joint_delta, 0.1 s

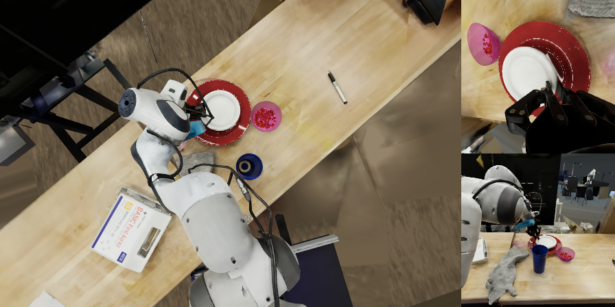R joints -3 35 15 -87 -37 112 26, 690 14 51, 0 -43 -90, -1 90 -43, 19. Camera 459 -26 897, 7 -3 -100, -30 -95 0

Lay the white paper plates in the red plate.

R503511496498496513508481
